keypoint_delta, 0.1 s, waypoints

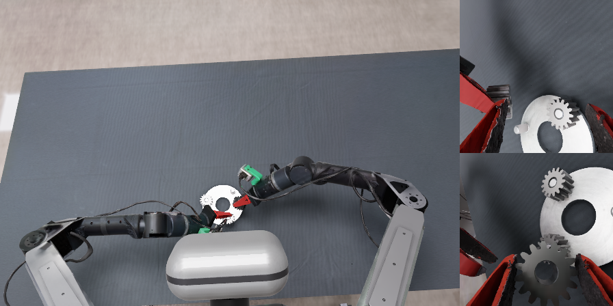R 16 1090 297, -74 64 -19, 42 67 62, 42. L -39 1082 228, 75 65 15, -41 63 -66, 62. Camera 1193, -2 92 39, 100 2 0

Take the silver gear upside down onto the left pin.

R543507453478473543475468463 L518511466515489544536444439
